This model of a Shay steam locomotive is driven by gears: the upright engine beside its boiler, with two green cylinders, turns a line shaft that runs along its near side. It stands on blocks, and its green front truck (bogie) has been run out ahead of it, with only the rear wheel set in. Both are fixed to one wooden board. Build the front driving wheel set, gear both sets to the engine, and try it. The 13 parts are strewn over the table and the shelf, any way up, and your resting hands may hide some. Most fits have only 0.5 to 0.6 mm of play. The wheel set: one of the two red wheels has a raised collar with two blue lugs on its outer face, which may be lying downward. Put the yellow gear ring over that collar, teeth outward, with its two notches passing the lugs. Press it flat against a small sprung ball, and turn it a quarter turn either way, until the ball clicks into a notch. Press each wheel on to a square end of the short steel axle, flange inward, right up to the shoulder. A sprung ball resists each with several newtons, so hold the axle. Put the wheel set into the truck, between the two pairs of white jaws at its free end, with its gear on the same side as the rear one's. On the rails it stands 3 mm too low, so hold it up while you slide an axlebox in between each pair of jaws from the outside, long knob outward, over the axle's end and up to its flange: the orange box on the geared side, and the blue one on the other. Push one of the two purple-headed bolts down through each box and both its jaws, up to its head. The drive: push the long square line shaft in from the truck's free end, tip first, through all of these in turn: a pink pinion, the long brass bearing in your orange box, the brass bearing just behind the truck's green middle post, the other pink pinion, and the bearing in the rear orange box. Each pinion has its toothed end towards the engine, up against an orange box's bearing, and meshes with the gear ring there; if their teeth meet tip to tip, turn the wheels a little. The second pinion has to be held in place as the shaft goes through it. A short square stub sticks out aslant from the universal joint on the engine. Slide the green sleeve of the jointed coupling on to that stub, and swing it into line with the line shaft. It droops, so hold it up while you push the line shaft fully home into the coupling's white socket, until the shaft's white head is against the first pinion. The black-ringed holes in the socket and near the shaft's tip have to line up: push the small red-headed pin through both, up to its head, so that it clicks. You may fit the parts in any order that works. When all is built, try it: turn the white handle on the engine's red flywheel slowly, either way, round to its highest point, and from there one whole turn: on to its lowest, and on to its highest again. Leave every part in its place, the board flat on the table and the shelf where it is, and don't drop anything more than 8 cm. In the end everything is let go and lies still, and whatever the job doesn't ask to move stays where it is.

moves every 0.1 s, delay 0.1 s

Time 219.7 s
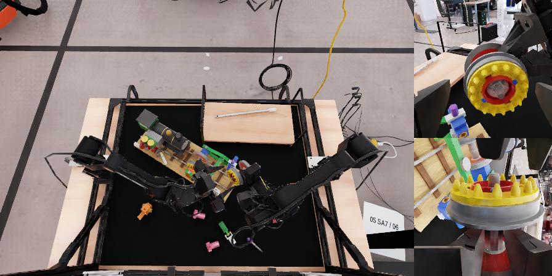C566 R528721315448549570479413545016 L518715310588517544543509410067

R497505498499496498490 L486503495497498502474
R497506498500495498490 L486502494497498502493
R498506498500495498490 L487504494498498502500
R498506498499495498490 L487504494498498502500
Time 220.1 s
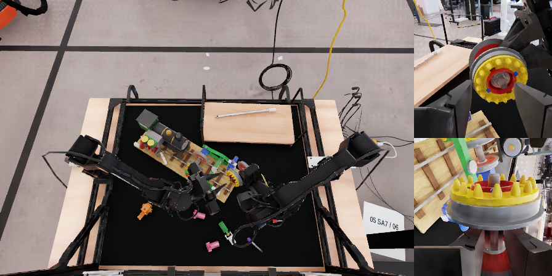C566 R527723315445550566474414543016 L512716308586521546546507412035

R498505498499496498490 L486503495497498502500
R498504498500496499490 L488503496498499502500
R497504498500496499490 L489503496498498502500
R497505498499496498490 L488504495498498502500
